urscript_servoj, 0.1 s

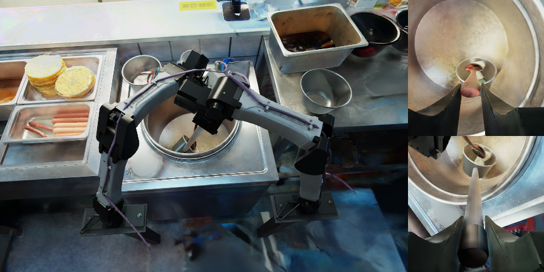R joints 63 110 119 -84 28 97, 227 5 501, 52 1 -85, -51 -79 -32, 25. L joints -39 124 114 -52 11 20, 379 6 391, 24 -44 -86, -88 -47 -1, 24. Camera -171 20 1152, 48 -2 -88, -6 -100 -2
servoj([1.1037, 1.9122, 2.0761, -1.4588, 0.4823, 1.6861]) # right
rq_move(181) # right
servoj([-0.6805, 2.1597, 1.9856, -0.9001, 0.1909, 0.3530]) # left
rq_move(185) # left

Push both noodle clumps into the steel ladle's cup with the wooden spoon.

servoj([1.1046, 1.9036, 2.0748, -1.4584, 0.4802, 1.6863]) # right
rq_move(255) # right
servoj([-0.6827, 2.1658, 1.9859, -0.8974, 0.1911, 0.3540]) # left
rq_move(255) # left
